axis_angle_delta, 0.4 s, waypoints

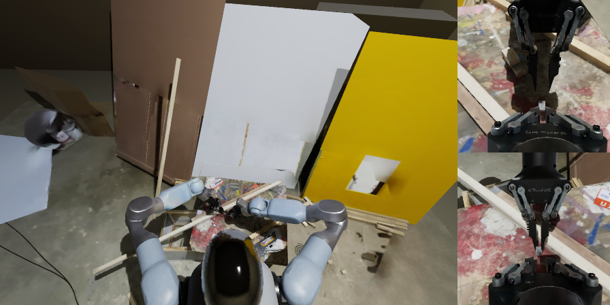R 445 -9 89, 25 53 -81, 91 -42 0, 18. L 459 22 71, -24 -53 -81, -91 41 0, 9. Camera -49 10 1250, 66 -3 -75, -5 -100 0

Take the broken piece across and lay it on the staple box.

right position: 0.5 1.2 -1.9; rotation: 0.13 -0.13 0.98 0.4; gripper: 1.8
left position: 0.0 0.0 0.1; rotation: -0.66 0.64 0.40 0.1; gripper: 0.0
